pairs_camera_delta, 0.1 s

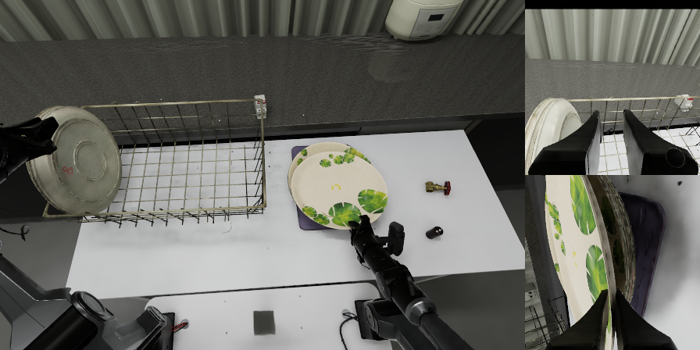R 266 147 806, -11 -39 91, 10 91 40, 4. L -433 -100 542, 14 -66 73, 99 5 -14, 22. Camera 865, 0 -47 -88

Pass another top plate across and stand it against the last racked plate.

R: position x=+1 y=-35 z=-20 rotation rx=+4.2 ry=-1.3 rz=+3.8 grip=-4 | L: position x=+18 y=+1 z=+2 rotation rx=+0.3 ry=-5.5 rz=+3.9 grip=+1
